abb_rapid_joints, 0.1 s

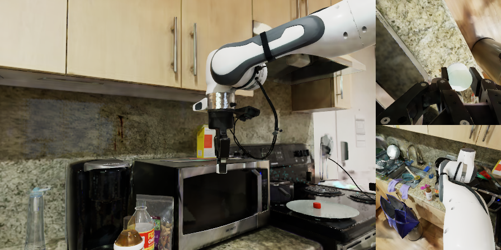R joints -47 5 33 -97 -2 102 -43, 571 -150 298, -1 0 -100, -51 86 0, 32. Camera 316 530 390, 47 -88 5, -88 -47 -1
MoveAbsJ [-46.9,5.3,33.4,-97.3,-2.3,102.5,-42.6], vmax, fine, tool0;
g_MoveTo 32.1;

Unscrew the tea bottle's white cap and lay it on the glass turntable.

MoveAbsJ [-52.2,0.7,28.1,-102.5,1.0,104.9,-38.3], vmax, fine, tool0;
g_MoveTo 0.3;
